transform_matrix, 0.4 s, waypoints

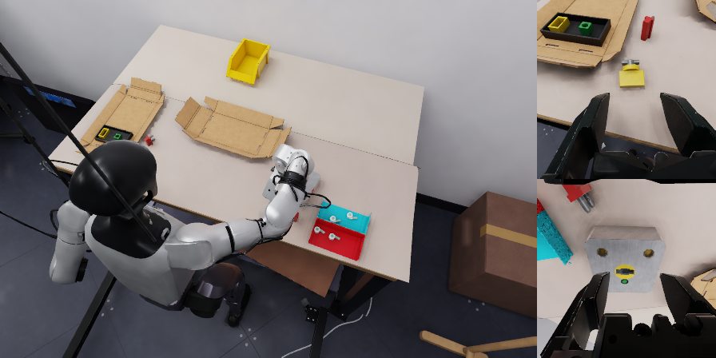R 335 -228 87, 28 -6 -96, 18 98 0, 53. L 182 260 41, 82 24 -52, 28 -96 0, 51. Camera -145 -360 937, 46 19 -86, 38 -92 0
right matrix: -0.942 0.184 0.282 0.335 0.175 0.983 -0.055 -0.228 -0.288 -0.002 -0.958 0.087; gripper: 0.053
left matrix: 0.499 0.283 0.819 0.182 0.148 -0.959 0.241 0.260 0.854 0.001 -0.521 0.041; gripper: 0.051

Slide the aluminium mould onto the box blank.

right matrix: -0.955 0.192 0.224 0.324 0.185 0.981 -0.054 -0.239 -0.230 -0.010 -0.973 0.079
left matrix: 0.500 0.284 0.818 0.182 0.148 -0.959 0.242 0.260 0.853 0.000 -0.521 0.041; gripper: 0.052
